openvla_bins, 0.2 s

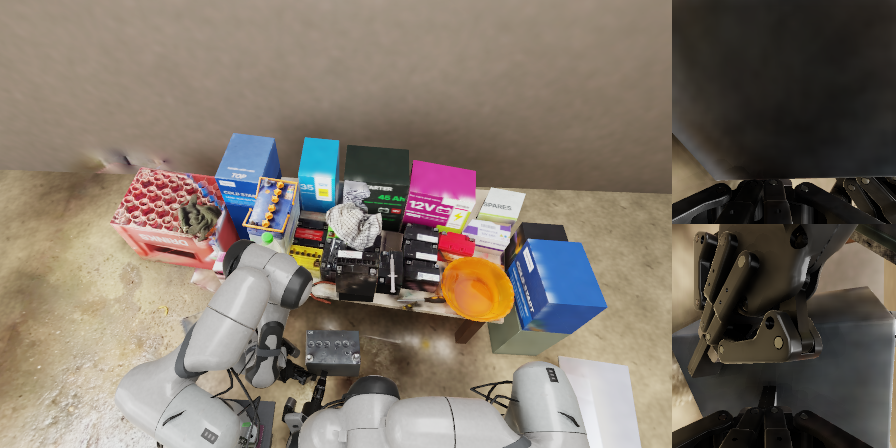R -42 524 1325, 23 -62 75, 18 -73 -66, 0. L -82 548 1363, 75 41 52, 52 12 -85, 0. Camera 1490, -1 -55 -83

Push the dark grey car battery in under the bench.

128 128 129 127 127 128 0 127 128 128 128 127 129 0
